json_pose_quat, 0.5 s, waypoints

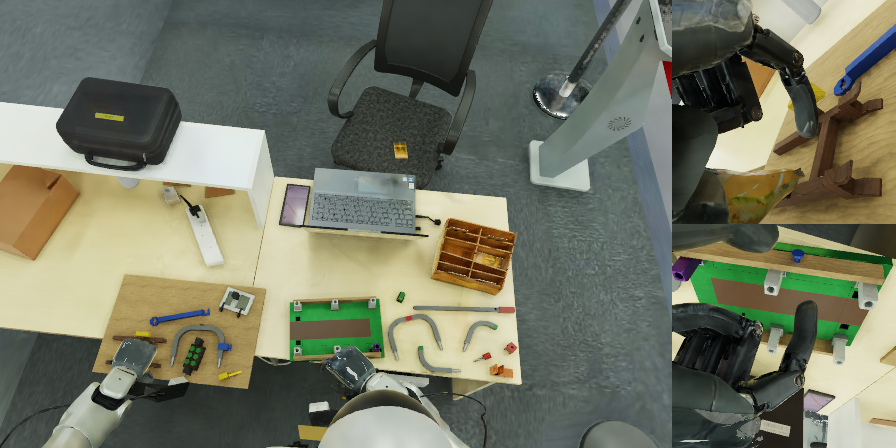R 244 56 151, 1 42 -91, 71 63 30, 35, tips 26 107 127, 18 148 136, 2 107 74, -19 110 78, -39 109 74. L 272 548 59, 0 35 -94, -100 1 1, 25, tips 55 -113 114, 58 -145 129, 28 -105 68, 7 -114 72, -12 -119 68. Camera 74 43 1320, 46 1 -89, 5 -100 1
{"right": {"position": [0.244, 0.056, 0.151], "rotation": [0.076, -0.380, -0.900, -0.199], "gripper": 0.035, "thumb": [0.026, 0.107, 0.127], "index": [0.018, 0.148, 0.136], "middle": [0.002, 0.107, 0.074], "ring": [-0.019, 0.110, 0.078], "little": [-0.039, 0.109, 0.074]}, "left": {"position": [0.272, 0.548, 0.059], "rotation": [0.125, -0.691, 0.700, 0.129], "gripper": 0.025, "thumb": [0.055, -0.113, 0.114], "index": [0.058, -0.145, 0.129], "middle": [0.028, -0.105, 0.068], "ring": [0.007, -0.114, 0.072], "little": [-0.012, -0.119, 0.068]}}

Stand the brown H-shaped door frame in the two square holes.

{"right": {"position": [0.244, 0.056, 0.150], "gripper": 0.040, "thumb": [0.027, 0.107, 0.127], "index": [0.018, 0.147, 0.136]}, "left": {"position": [0.274, 0.567, 0.018], "rotation": [0.137, -0.690, 0.698, 0.135], "gripper": 0.023}}
